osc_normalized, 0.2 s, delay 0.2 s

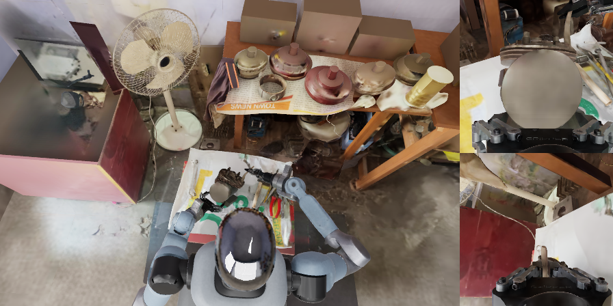R 550 -43 195, 48 75 -45, 4 -54 -84, 10. L 418 102 115, 65 -46 -61, -57 -82 0, 99. Camera -87 40 1472, 50 1 -87, 5 -100 2

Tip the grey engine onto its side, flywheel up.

[0.072, -0.055, -0.067, 0.039, 0.097, -0.089, 1.00, -0.114, 0.074, 0.112, -0.003, -0.003, 0.002, -0.99]
